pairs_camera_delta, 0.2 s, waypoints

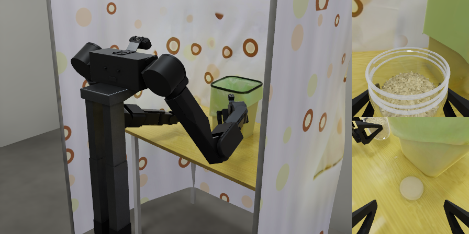R 264 24 1945, -8 38 92, 99 -4 10, 99. L 100 -12 2231, 81 -11 57, 57 28 -77, 85. Base. Camera 838, 0 -94 -34

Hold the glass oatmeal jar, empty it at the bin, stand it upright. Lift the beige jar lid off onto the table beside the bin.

R: position x=+0 y=+0 z=+0 grip=+1 | L: position x=+0 y=+9 z=+4 rotation rx=-0.1 ry=-0.1 rz=+0.1 grip=-41 | base forward=+0 left=+0 turn_left=+0.0
